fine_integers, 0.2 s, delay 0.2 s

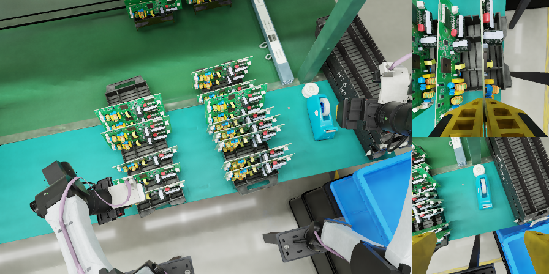R 252 -335 309, 46 -10 -88, -23 -97 0, 94. L 223 249 114, 8 -46 -89, -100 -7 -6, 2. Camera 80 71 939, 30 -7 -95, -23 -97 0
25152,-33501,30851,29765,-3445,7520,9435,22278,24924,11408,20341,-19278,5550,187

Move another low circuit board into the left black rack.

25159,-33490,30850,29768,-3460,7521,9440,21352,24505,10194,19928,-18898,5892,0
